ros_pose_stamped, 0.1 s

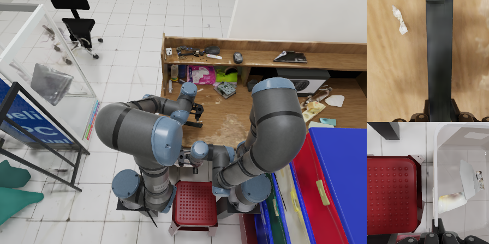R 176 -34 -53, 10 1 -100, 100 0 10, 3. L 407 50 55, 5 11 -99, -98 18 -2, 27. Camera -191 44 1034, 52 -1 -86, 2 -100 2
right_pose: {position: {x: 0.1756, y: -0.0338, z: -0.0531}, orientation: {x: 0.708, y: 0.705, z: 0.036, w: 0.032}}
right_gripper: {position: 0.0030}
left_pose: {position: {x: 0.4072, y: 0.0500, z: 0.0548}, orientation: {x: -0.639, y: 0.766, z: 0.029, w: 0.054}}
left_gripper: {position: 0.0273}

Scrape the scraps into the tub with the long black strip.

right_pose: {position: {x: 0.1756, y: -0.0336, z: -0.0532}, orientation: {x: 0.708, y: 0.705, z: 0.036, w: 0.033}}
right_gripper: {position: 0.0000}
left_pose: {position: {x: 0.4952, y: 0.0335, z: 0.0441}, orientation: {x: -0.684, y: 0.726, z: 0.037, w: 0.058}}
left_gripper: {position: 0.0000}
